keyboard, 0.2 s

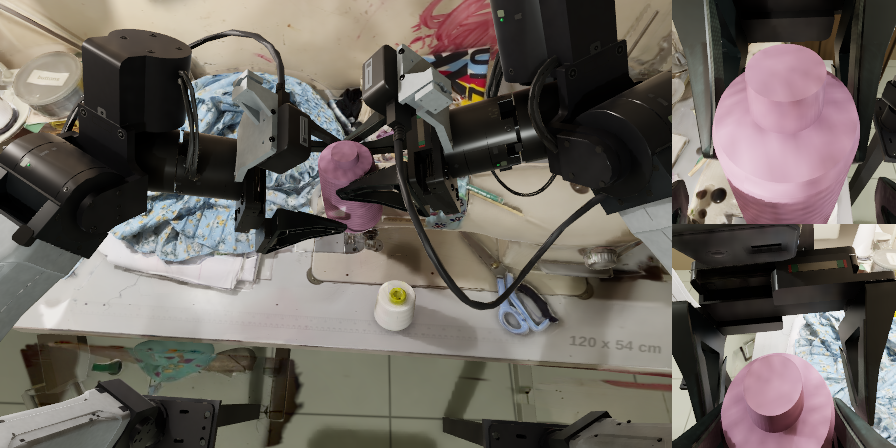R 4 345 198, -91 41 0, 2 4 100, 47. L -19 376 200, 92 38 4, 4 1 -100, 92. Camera 723, -3 92 38, 100 3 0

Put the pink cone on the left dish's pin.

R> d24 w3 e2 x11 L> a23 r3 x1
